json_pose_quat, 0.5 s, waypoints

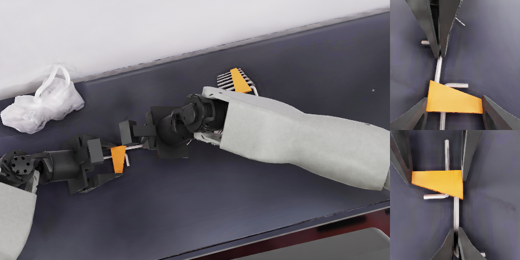R 447 106 16, 3 57 -82, 100 -3 1, 5. L 428 179 13, 2 -81 -59, -100 -2 -2, 56. Camera 165 67 1258, 23 -5 -97, -21 -98 0
{"right": {"position": [0.447, 0.106, 0.016], "rotation": [0.202, -0.686, -0.665, -0.218], "gripper": 0.005}, "left": {"position": [0.428, 0.179, 0.013], "rotation": [0.313, 0.633, -0.628, 0.328], "gripper": 0.056}}

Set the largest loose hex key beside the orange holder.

{"right": {"position": [0.447, 0.116, 0.016], "rotation": [0.202, -0.686, -0.664, -0.219], "gripper": 0.000}, "left": {"position": [0.421, 0.185, -0.005], "rotation": [0.308, 0.645, -0.627, 0.310], "gripper": 0.045}}
